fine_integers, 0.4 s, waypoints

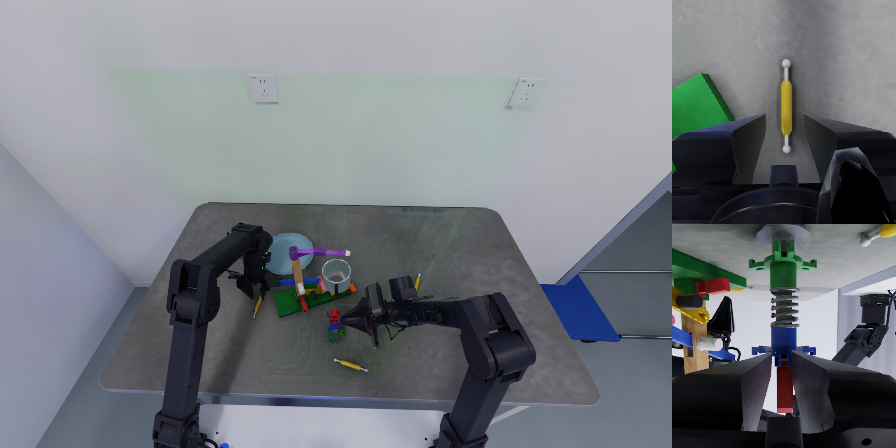R 279 -58 105, -7 96 -26, -100 -7 1, 14. L 386 225 37, -26 3 -97, 12 99 0, 31. Camera -75 -39 849, 70 1 -71, 2 -100 0
27878,-5846,10463,-14574,13598,11280,1355,38568,22532,3743,-1672,-28734,-160,3140

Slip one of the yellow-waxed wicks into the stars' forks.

27867,-5844,10463,-14573,13602,11288,0,37950,22638,1572,-1608,-28708,-156,3252
